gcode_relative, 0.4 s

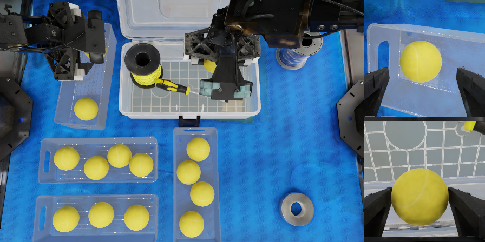R 128 -66 84, 7 6 -100, 1 100 6, 52. L 157 224 88, 33 -26 -91, -94 -2 -33, 62. Camera -137 10 678, 20 0 -98, 1 -100 0

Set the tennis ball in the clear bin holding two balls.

T1 G91 G1 X-25.6 Y66.4 Z45.5 A27.7 B-5.2 C3.3 S46.3
T2 G91 G1 X-51.7 Y-51.8 Z67.5 A-23.3 B3.4 C-4.2 S62.4
